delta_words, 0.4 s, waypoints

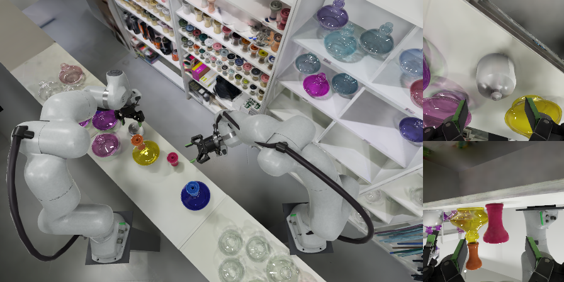R -141 1246 490, -88 38 -28, 30 -1 -96, 87. L -449 1221 656, -3 97 -23, 99 0 -11, 87. Camera 1308, -1 91 41, 100 1 0

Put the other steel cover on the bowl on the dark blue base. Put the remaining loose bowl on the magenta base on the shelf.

R left 60 down 21 near 18 tipaway 0 open 1 L right 1 down 38 away 2 tipaway 1 open 1
